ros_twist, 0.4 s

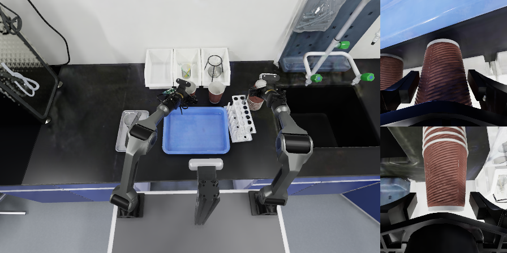R 519 -342 165, 76 -6 -65, 8 100 1, 85. L 561 40 74, 66 -31 -68, 42 91 0, 75. Camera -144 33 1047, 46 -1 -89, -2 -100 0

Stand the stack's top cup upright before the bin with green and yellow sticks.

right_twist: {linear: {x: 0.024, y: -0.002, z: -0.018}, angular: {x: -0.01, y: 0.00, z: 0.00}}
right_gripper: {position: 0.086}
left_twist: {linear: {x: -0.001, y: 0.000, z: 0.000}, angular: {x: 0.00, y: 0.00, z: 0.00}}
left_gripper: {position: 0.073}
